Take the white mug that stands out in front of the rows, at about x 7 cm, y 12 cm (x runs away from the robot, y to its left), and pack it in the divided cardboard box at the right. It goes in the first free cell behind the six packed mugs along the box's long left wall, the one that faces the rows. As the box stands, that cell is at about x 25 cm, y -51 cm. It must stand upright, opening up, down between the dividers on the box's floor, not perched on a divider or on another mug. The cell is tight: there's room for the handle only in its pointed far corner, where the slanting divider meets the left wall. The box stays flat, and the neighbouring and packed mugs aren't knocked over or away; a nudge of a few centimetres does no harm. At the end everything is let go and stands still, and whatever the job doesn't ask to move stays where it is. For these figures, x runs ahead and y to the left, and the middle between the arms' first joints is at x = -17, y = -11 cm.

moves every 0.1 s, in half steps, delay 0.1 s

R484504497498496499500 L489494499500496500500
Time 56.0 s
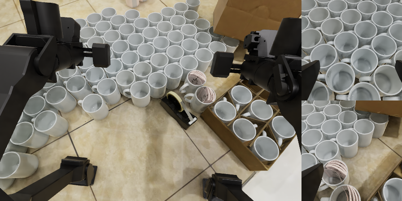C565 R564595324507563577600501491087 L450599338509567574599499488086

R465508495496492498500 L477490496500494500500
R425514490495482498500 L452476494500486500500
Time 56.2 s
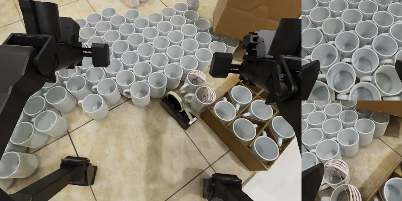C565 R561596324505565576600500493086 L447598338507567574600499491086

R395520485493476497500 L433466492500478500500
R377524481491470496460 L423460491502474501500
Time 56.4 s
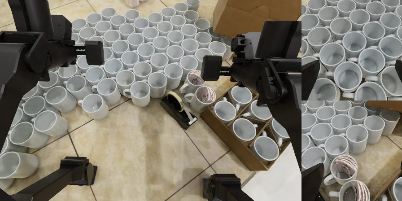C565 R554598323501566575600499499086 L443596337503567574600499496086

R372528481488470497460 L419458490503474499500
R370526481488468497460 L417460489501474498500
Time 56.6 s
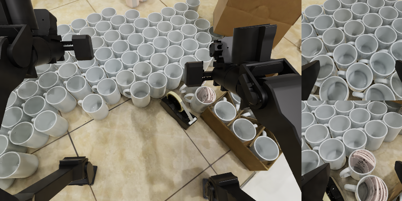C565 R538601320492569572599498513050 L432591336494567574600500508086

R370526481491468496477 L417458489500474500500
R372526481491468496500 L421460490500476500500
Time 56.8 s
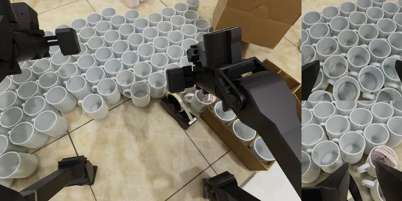C565 R525604318485572568597497524029 L424587335488567573598499517086

R371528483491470496500 L423462491502476501500
R372526481489470495500 L443472494502482501500
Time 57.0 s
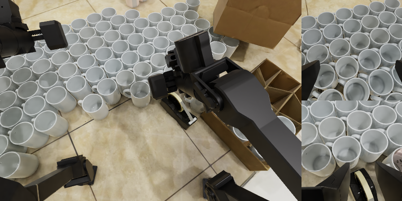C565 R513606316479574564594497534027 L415583334481567572597499526086

R372528481489470495500 L465482495500488500500
R372528481490470498500 L484490497
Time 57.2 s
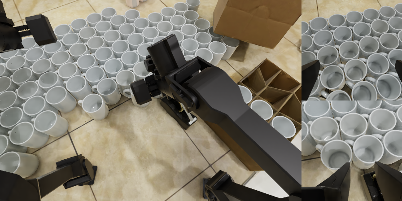C565 R500609314475577558590496544027 L412582334478567571595499530086

R370532481490470498500 L494494499
R371534479490470498500
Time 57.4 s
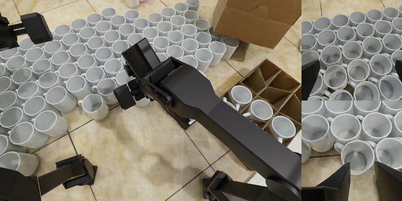C565 R487613313470579553585497553027 L411581334478567571595499531086

R372538481491470496500
R377544481491472496500
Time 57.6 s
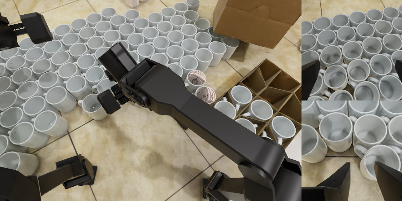C565 R474617311466582547579498561027 L411581334478567571595499531086

R379550480492474499500
R395554485495480498500
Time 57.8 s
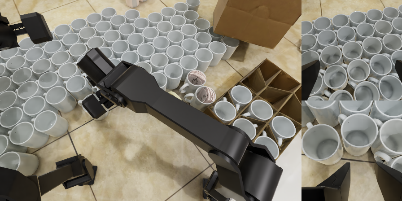C565 R465620309464583542575499566027 L411581334478567571595499531086

R409554487495482498500
R441540491496488498500
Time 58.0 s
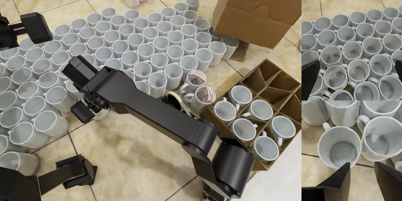C565 R453628308462585537569500572027 L411581334478567571595499531086

R463524494498492499500
R483508499
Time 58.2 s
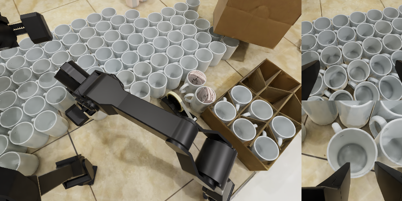C565 R449631307461585535567501574027 L411581334478567571595499531086

R494504499
hold
